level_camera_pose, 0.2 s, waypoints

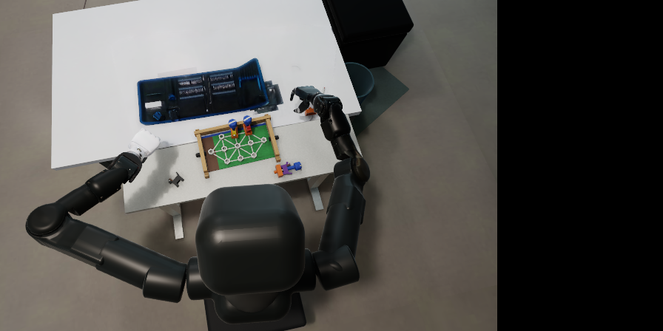R 168 1032 590, -51 86 -7, -23 -6 97, 39, tips -33 82 168, -36 143 179, -33 94 115, -52 95 113, -70 99 108. L -367 1001 389, -24 96 13, 47 0 88, 51, tips 3 83 166, 5 153 179, 14 99 112, 32 102 111, 50 107 111. Camera 1151, -1 95 31, 100 1 0
R542758398449586493477494597039t500500500i500500500m500500500r500500500l500500500 L408750347476596513547500588051t500500500i500500500m500500500r500500500l500500500

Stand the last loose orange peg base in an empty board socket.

R557765401465593505484488598036i500501500 L408750347476596513547500588057i500499500
